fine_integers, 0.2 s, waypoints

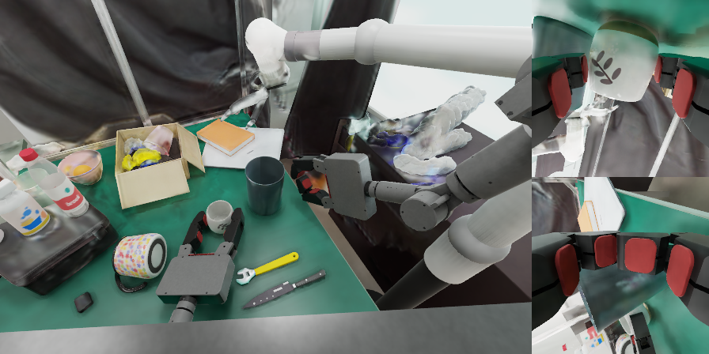R 720 -137 106, 64 55 -54, -49 -25 -83, 0. L 607 118 50, 96 -18 -21, 13 97 -21, 106. Base. Head -3 48. Camera 135 -5 766, 67 -4 -74, -5 -100 0
72020,-13700,10608,-19063,10383,-4250,0,60747,11794,5026,-323,17892,-2851,10600,0,0,0,-534,8383

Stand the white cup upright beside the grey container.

72018,-13686,10606,-19061,10384,-4247,0,60742,11817,5061,-354,17908,-2869,10599,0,0,-1,-531,8372
